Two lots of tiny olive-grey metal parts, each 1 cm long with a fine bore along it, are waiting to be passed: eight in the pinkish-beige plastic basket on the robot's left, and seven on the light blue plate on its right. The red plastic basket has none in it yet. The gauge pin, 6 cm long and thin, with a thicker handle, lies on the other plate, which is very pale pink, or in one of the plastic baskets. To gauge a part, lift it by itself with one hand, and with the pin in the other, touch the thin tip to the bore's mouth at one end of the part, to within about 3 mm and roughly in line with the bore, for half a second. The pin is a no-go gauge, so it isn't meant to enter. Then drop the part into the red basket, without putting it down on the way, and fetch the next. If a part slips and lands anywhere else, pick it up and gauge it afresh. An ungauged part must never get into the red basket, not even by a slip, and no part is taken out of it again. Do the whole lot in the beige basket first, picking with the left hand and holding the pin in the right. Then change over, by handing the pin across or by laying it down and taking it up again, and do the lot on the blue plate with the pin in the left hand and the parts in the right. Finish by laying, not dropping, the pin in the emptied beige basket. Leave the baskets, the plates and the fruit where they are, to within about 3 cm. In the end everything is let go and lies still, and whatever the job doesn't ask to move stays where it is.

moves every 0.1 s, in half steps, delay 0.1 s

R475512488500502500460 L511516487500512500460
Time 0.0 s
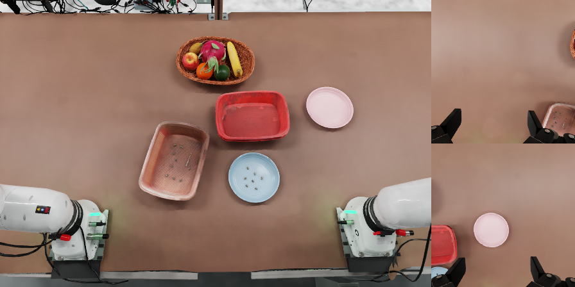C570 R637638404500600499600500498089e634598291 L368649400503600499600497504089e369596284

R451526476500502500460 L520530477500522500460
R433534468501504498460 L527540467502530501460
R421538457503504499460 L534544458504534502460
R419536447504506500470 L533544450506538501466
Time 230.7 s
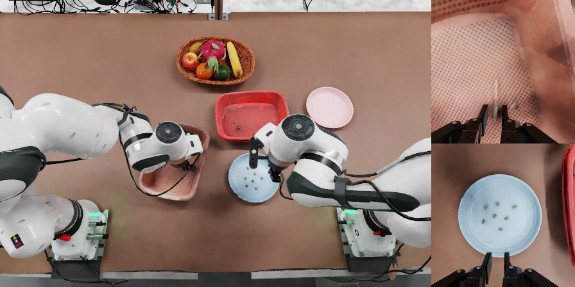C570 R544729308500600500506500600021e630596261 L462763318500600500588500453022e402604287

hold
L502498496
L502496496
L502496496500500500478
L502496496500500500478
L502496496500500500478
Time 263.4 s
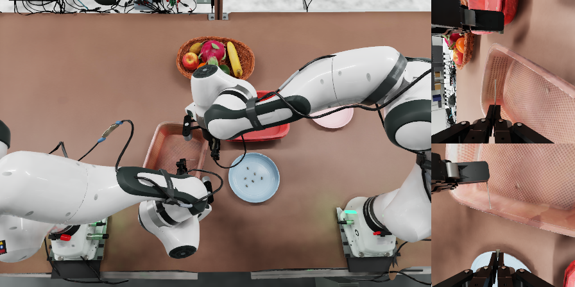C570 R495732319507592462497538593005e595619313 L466732316490558581507582443004e398600269

R455486500489488508495
R462492497492490507495
R468496493494492508495
R470500492497492507495
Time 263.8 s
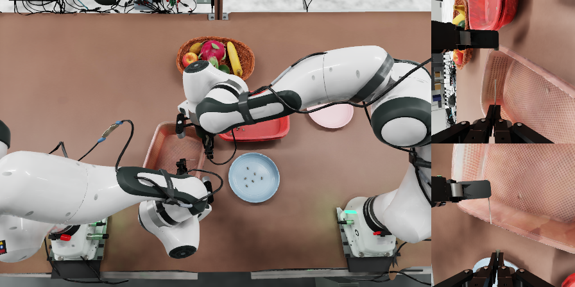C570 R490732319507591460494541591005e591623316 L466732316490558581507582443004e398600269

R471500490497492507495
R471500490497494507495
R469500491497494507495
R474498494497494507495
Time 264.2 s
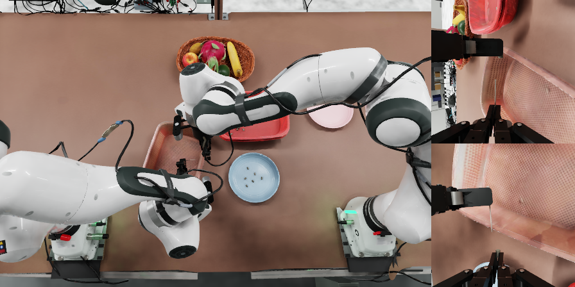C570 R488733318507591459493541591005e590625316 L466732316490558581507582443004e398600269

R478496496497496507495
R483492498497496505495
R486490497497496505495
R486490497497496505495
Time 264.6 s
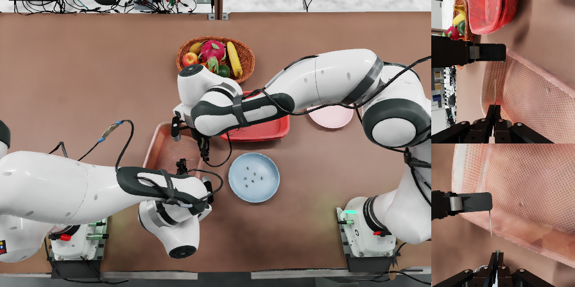C570 R487734318507591459492541591005e589626316 L466732316490558581507582443004e398600269

R487490496497496505495
R488492497496496505495
R491494496496496505495
R495496496
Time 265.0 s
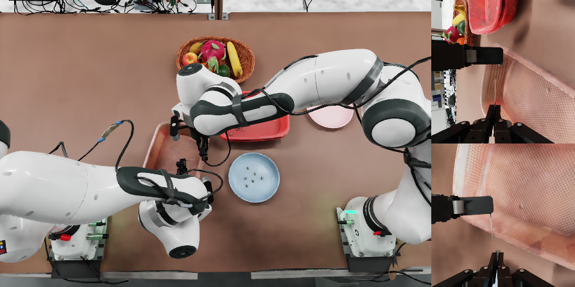C570 R486733318506591460491541591005e588626316 L466732316490558581507582443004e398600269

R498498495
R499498493
R501496494
R500496496
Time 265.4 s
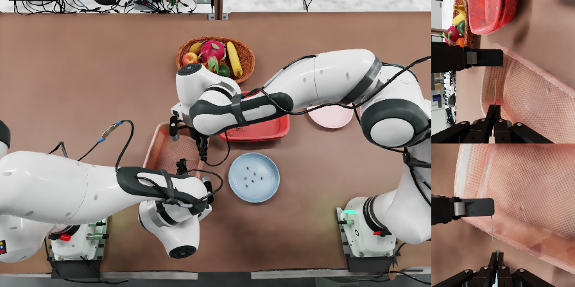C570 R485733318506591459489541590005e588627317 L466732316490558581507582443004e398600269

R501496498
R501496498
R503496499
hold
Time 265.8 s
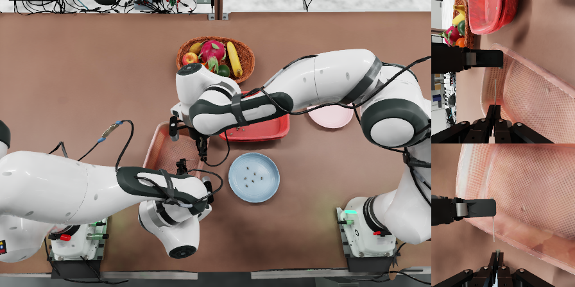C570 R485733318506591458489542590005e588627317 L466732316490558581507582443004e398600269

hold
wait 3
R495494497
R488486497
R487488496
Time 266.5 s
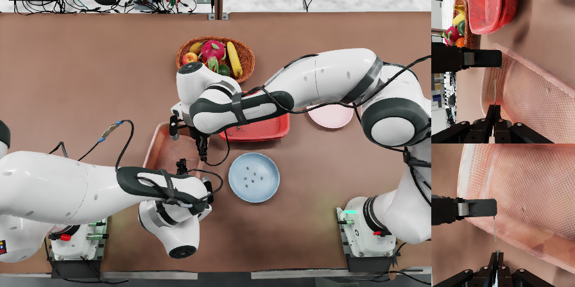C570 R485732318505590458489543590005e588627317 L466732316490558581507582443004e399600269

R483490498
R485494499
R485498499
R485502499
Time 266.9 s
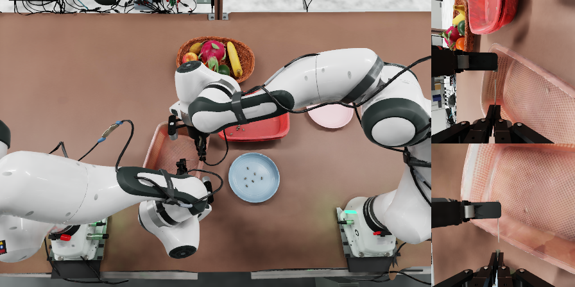C570 R484730317505590457489543590005e588627317 L466732316490558581507582443004e399600269

R483502498
R485504499
R485504499
R487504500
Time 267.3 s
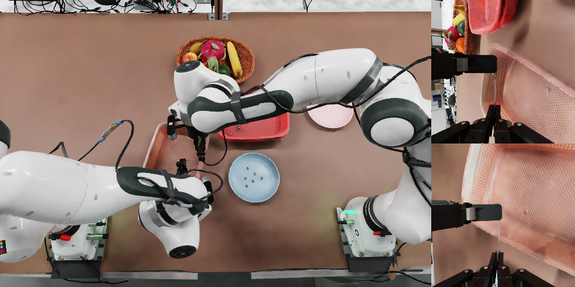C570 R483730317505590457488543589005e588627317 L466732316490558581507582443004e399600269

R488504501
R488502501
R490502502
R490504502
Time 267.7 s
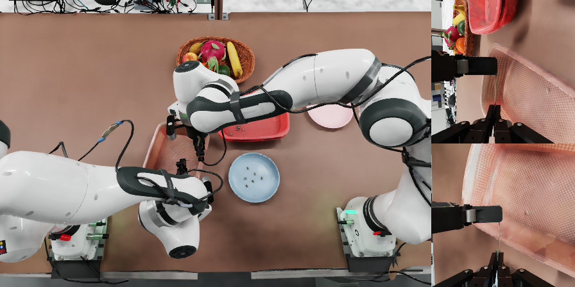C570 R483730317505590457488543589005e587628317 L466732316490558581507582443004e399600269

R494504504
R498504504
R500502504
R502502505
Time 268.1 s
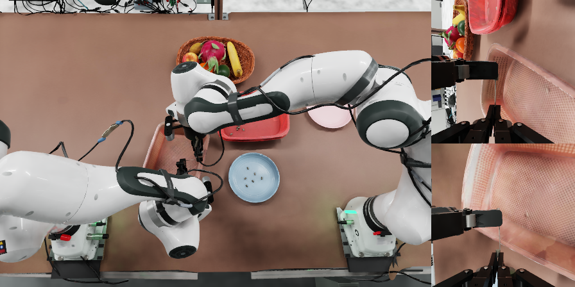C570 R481730317505590457489543590005e586628317 L466732316490558581507582443004e399600269

R503500504
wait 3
R499500502
R496502503
R495502502
R495502502
R495502502
R495502502
R495502502
R495502502
R495502502
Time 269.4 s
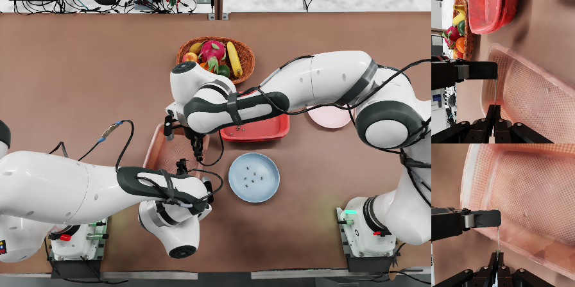C570 R481730317506590458490543590005e586629316 L466732316490557581507582443004e399600269

R496502500
R496502500
hold
hold
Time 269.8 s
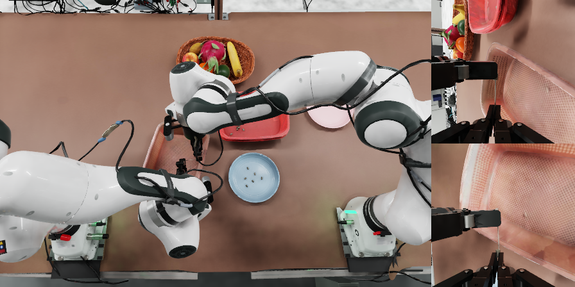C570 R481731317506591458490542590005e586629317 L466732316490557581507582443004e399600269

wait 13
R513500502
R525500503
R549500513
R574502522
R588500538
R601496549 L494504499
R605492553 L484508501
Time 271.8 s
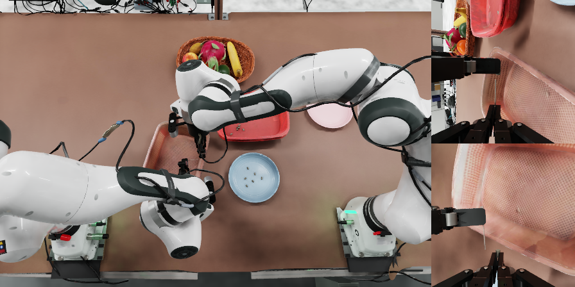C570 R485733322505591459491542590005e588628318 L468731316491558581508582443004e399600269

R603492553 L483508503
R600494551 L483508503
R599496548 L486506502
R599496548500496500495 L490504502
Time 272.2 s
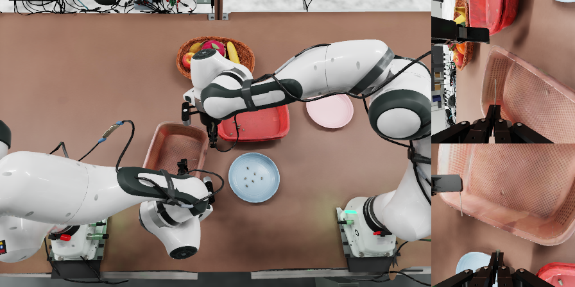C570 R495734332504591459491541591005e594625320 L467731316491558581507582443004e399600269

R599496548504496500495 L496500503
R598496550509496500495
R600494551513496500495
R602496552517496502495
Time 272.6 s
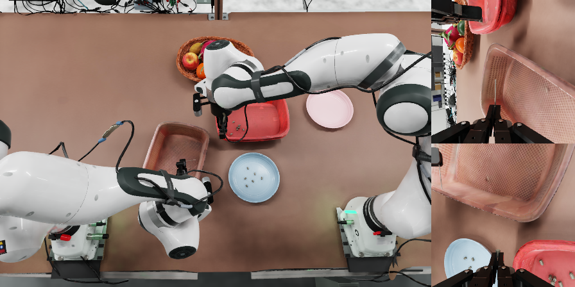C570 R503735341503592461492539592005e598623321 L466732316490557581507582443004e399600269

R605498553520494501495
R608504552521494499495
R609512551521494497495
R604526546521494497495
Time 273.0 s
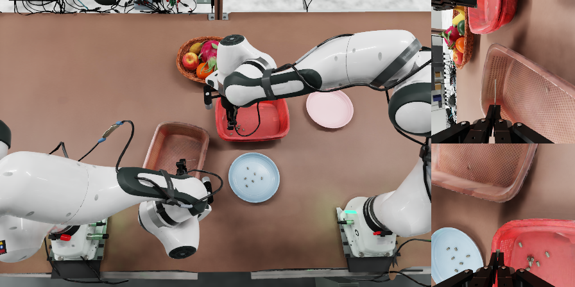C570 R511736351501595469491531595005e603619320 L466732316490557581507582443004e399600269

R600538542521494497495
R591550533519494498495
R585554526519494498495
R576548517515494496495
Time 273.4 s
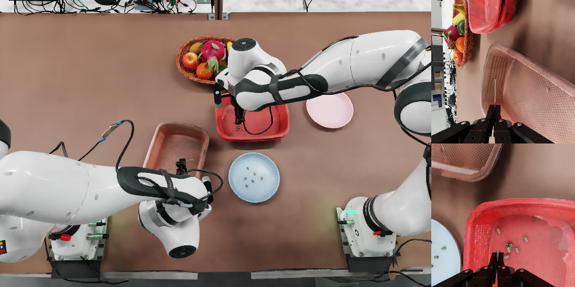C570 R518743359500598479491521597005e605617319 L466732316490557581507582443004e399600269

R568540511512494497495
R558522504509496495495
R547510499506496496495
R543500494503496495516
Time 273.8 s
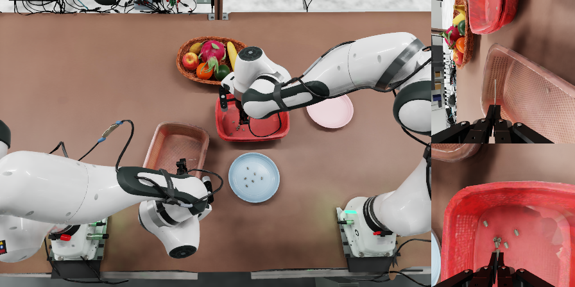C570 R522750362500599485490515598005e606617319 L466732316490557581507582443004e399600269

R541496493503498495516
R541496493503498495516
R541496493503498495505
R538494494
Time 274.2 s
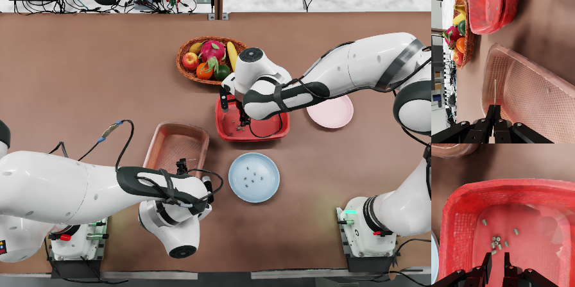C570 R523750362500599486489514598021e606617319 L466732316490557581507582443004e398600269

R529492494
R520492496
R510494498
hold
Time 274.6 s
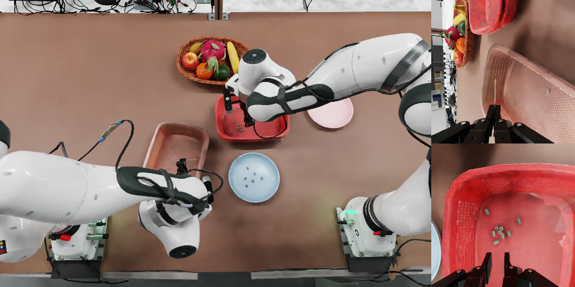C570 R527749361502599487489513599021e607615317 L466732316490557581507582443004e398600269

hold
R495504502
R494470484500514500500
R496438467503528499500
R500432440505540498500
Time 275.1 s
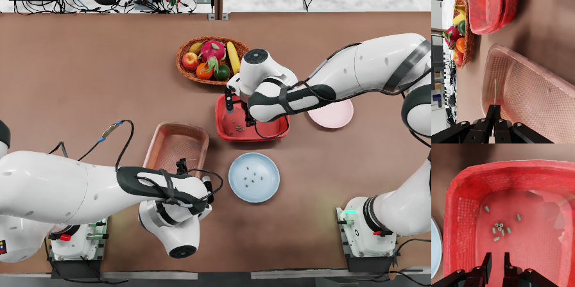C570 R528748361502599488491512599021e608613315 L466732316490557581507582443004e398600269

R506436414506546496500
R514462398504546495500
R516488394506544496500
R513506395505542498500
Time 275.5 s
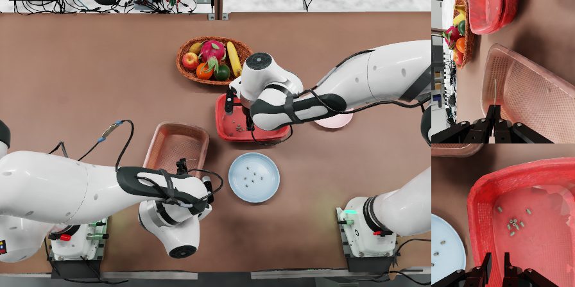C570 R528741352502600491510509599021e610607306 L466732316490557581507582443004e398600269

R510512396504542500500
R507512399503540499500
R506510401504540500500
R503506402504540500500
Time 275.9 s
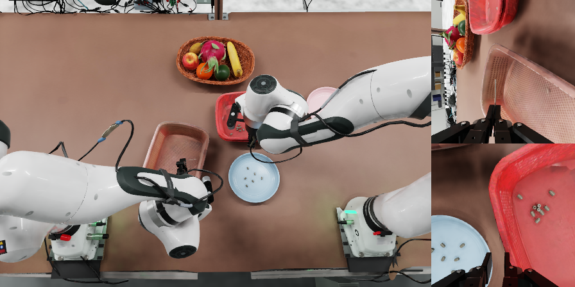C570 R531744337502600494527505596021e610603298 L466732316490557581507582443004e398600269

R503506402504540500500
R504504400504540502500
R505504402505540503500
R504508404505540503500
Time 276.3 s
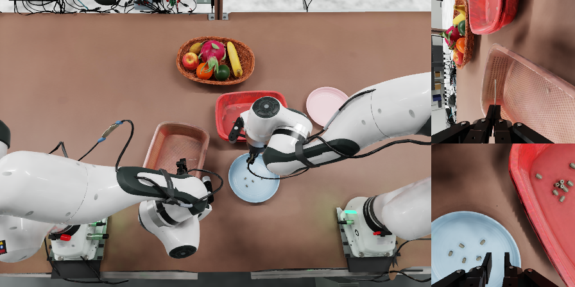C570 R532747324502600496543503590021e610602292 L466732316490557581507582443004e398600269

R504512409506538501500
R502506432504530502500
R498510445504524502500
R496514458504522502500
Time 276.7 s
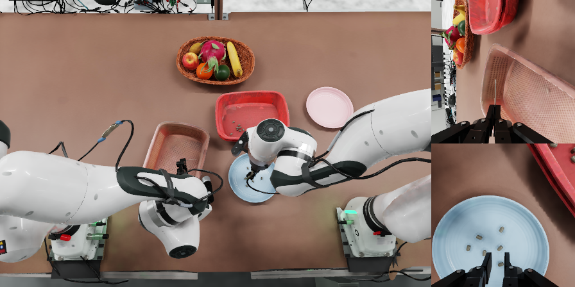C570 R534751311501600498556501583021e610600288 L467732316490557581507582443004e398600269

R494516462504520502500
R493518463504516502500
R492518471502512501500
R489518477502508501500
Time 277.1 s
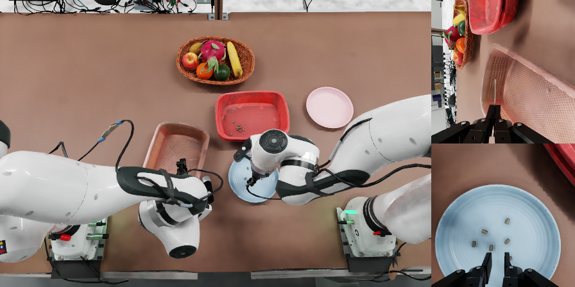C570 R535753306501600500562500578021e610600287 L467732316490557581507582443004e398600269

R486520482500506500500
R486522484
R484526483497506501500
R484528483497506501500
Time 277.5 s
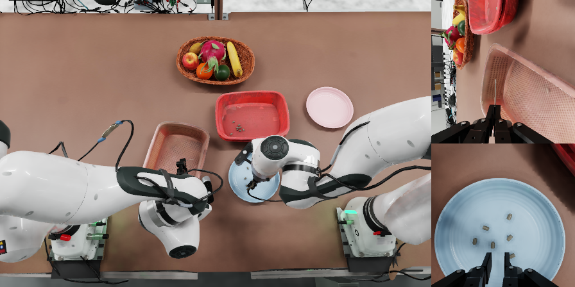C570 R536755305501600501563498578021e609601287 L466732316490557581507582443004e398600269

R483524485497506501500
R484518488
R483512489
R484508492
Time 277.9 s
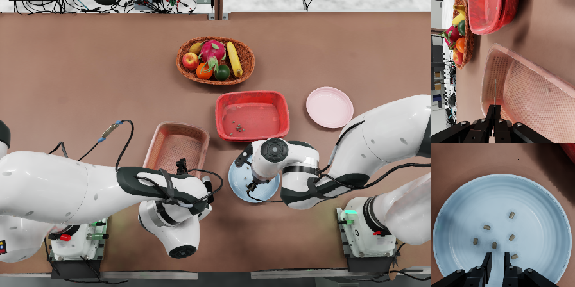C570 R536757303501600501563499577021e608601288 L466732316490558581507582443004e398600269

R483508494
R483508494
R483508494
R485506495
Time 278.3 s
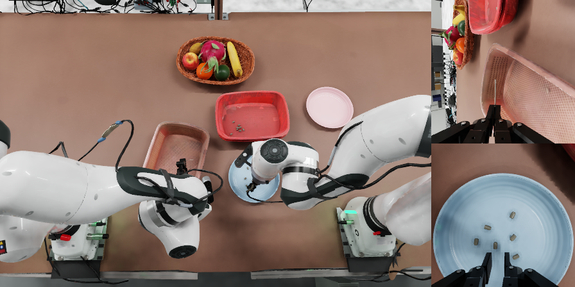C570 R535757303500600501564499576021e607602289 L466732316490558581507582443004e398600269

R487504498
R493502501
hold
hold
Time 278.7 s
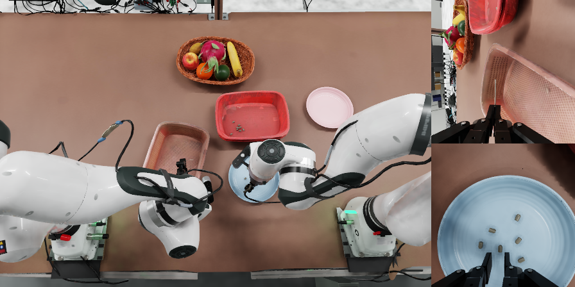C570 R533758302500600500565500576021e606603290 L466732316490558581507582443004e398600269

R504496502
R504496502
R504496502
R504496502
R504496502
R504496502
R504496502
R504496502
R504496502
R504496502
R504496502
R504496502
R504496502
R504496502
hold
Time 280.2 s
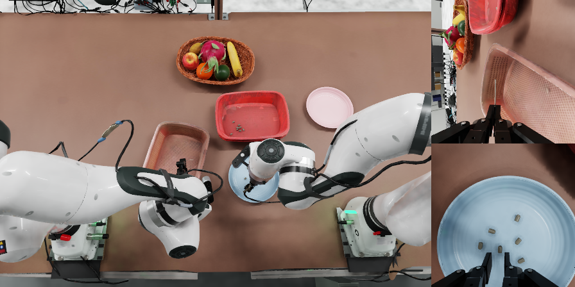C570 R533758302500600500565500576021e606603290 L466732316490558581507582443004e398600269

hold
hold
hold
hold
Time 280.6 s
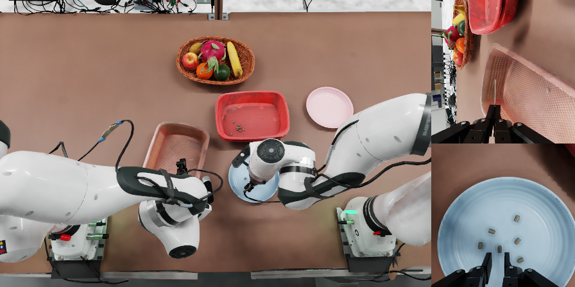C570 R533758303500600500565499576021e606602290 L466732316490558581507582443004e398600269

hold
R503508499
R503514499
R500518500
R497520501
R495524502
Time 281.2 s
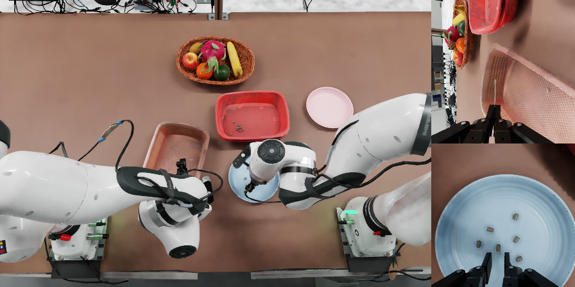C570 R534758303501600501564499576021e606602290 L466732316490558581507582443004e398600269

R494526499
R491526496
R488526492
R486526491
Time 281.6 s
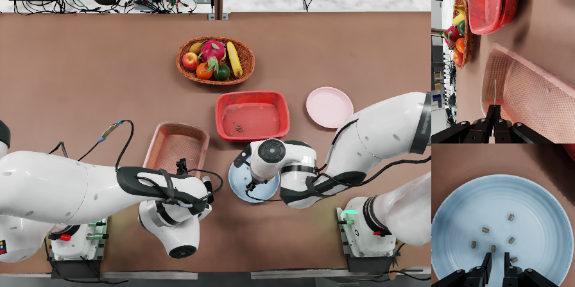C570 R535759304502600502564498577021e606603290 L466732316490558581507582443004e398600269

R485524490
R485524490
R483522489
R483522489
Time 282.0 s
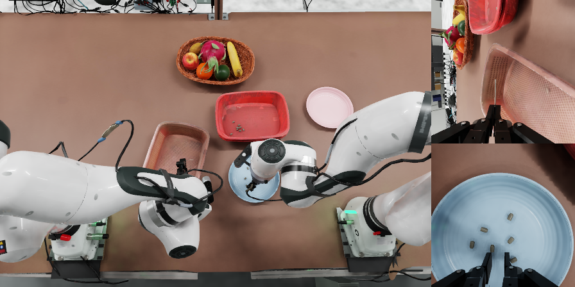C570 R536759304502600502564498577021e605603291 L466732316490558581507582443004e398600269

R485520490
R487514494
R489508499
R492500503
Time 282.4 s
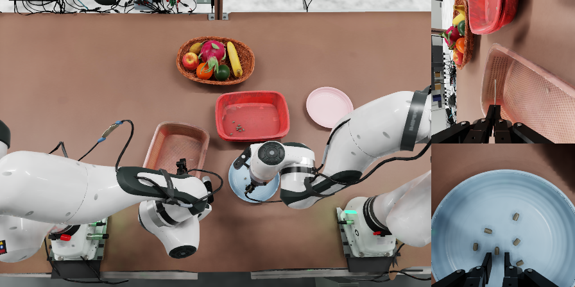C570 R535762302500600500565500576021e603604293 L466732316490558581507582443004e398600269

R496496505
R498496504
hold
hold
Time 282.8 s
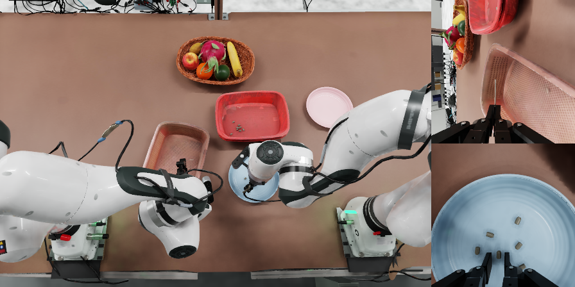C570 R533762303500600500565500576021e603605293 L466732316490558581507582443004e398600269

R504500500
R504500500
R504500500
R504500500
R504500500
R504500500
R504500500
R504500500
R504500500
R504500500
R504498500
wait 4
R500498500500500500479
